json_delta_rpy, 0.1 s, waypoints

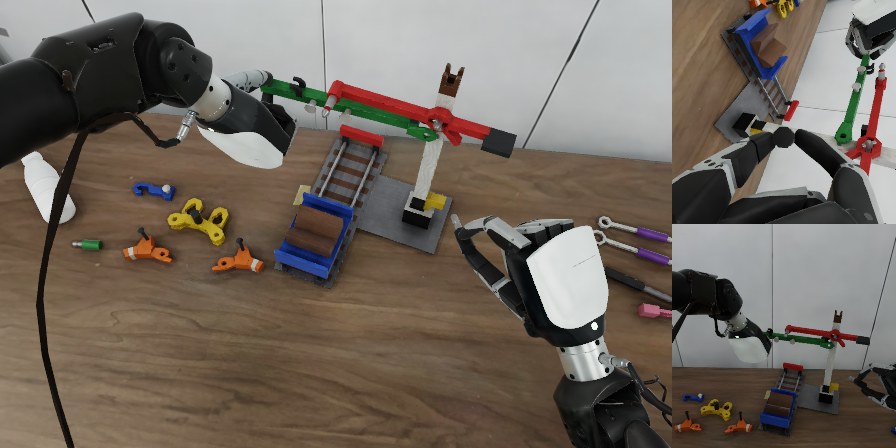R 450 -165 212, 58 61 -54, 43 33 84, 15, tips -7 139 176, -5 174 171, -12 129 110, -34 125 105, -51 127 109. L 644 103 228, 99 -10 -14, -14 0 -99, 13, tips 50 141 167, 47 174 162, 41 132 105, 62 128 97, 78 128 96. Camera 170 -50 759, 46 6 -88, 12 -99 -1

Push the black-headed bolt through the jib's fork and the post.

{"right": {"position": {"x": 0.0, "y": -0.4, "z": -0.7}, "rotation": {"roll": -0.4, "pitch": -0.2, "yaw": 0.0}, "grip": 0.00, "thumb": {"thumb_x": -0.2, "thumb_y": -0.8, "thumb_z": 0.3}}, "left": {"position": {"x": 2.9, "y": -5.7, "z": -1.1}, "rotation": {"roll": 0.0, "pitch": 0.0, "yaw": -0.8}, "grip": 0.00, "thumb": {"thumb_x": 0.2, "thumb_y": -1.3, "thumb_z": 0.5}, "index": {"index_x": -0.2, "index_y": -0.7, "index_z": -0.2}}}
